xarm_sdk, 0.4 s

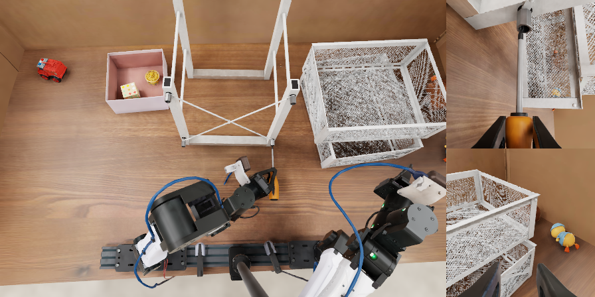R 175 -405 256, 75 -64 -18, -65 -76 0, 28. L 233 -108 64, 66 -71 -26, 1 -34 94, 20. Camera 19 47 893, 33 -1 -94, -2 -100 0
right.set_servo_cartesian([175.3, -405.4, 256.4, 179.5, -79.6, -40.2])
right.set_gripper_position(246)
left.set_servo_cartesian([233.5, -108.0, 64.5, 105.5, -12.5, 39.5])
left.set_gripper_position(179)

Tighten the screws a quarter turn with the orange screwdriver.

right.set_servo_cartesian([175.3, -405.3, 256.3, 179.8, -79.5, -40.5])
right.set_gripper_position(247)
left.set_servo_cartesian([238.6, -109.7, 66.0, 105.2, -12.7, 39.8])
left.set_gripper_position(0)
